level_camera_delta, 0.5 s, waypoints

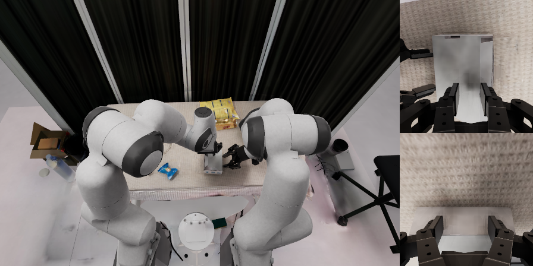R 160 1068 556, -67 74 1, -3 0 -100, 52. L 73 997 564, 14 99 -1, -99 14 4, 26. Camera 1108, 2 82 57, 100 -2 0

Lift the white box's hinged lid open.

R497499500500500499500 L521481497500500489499
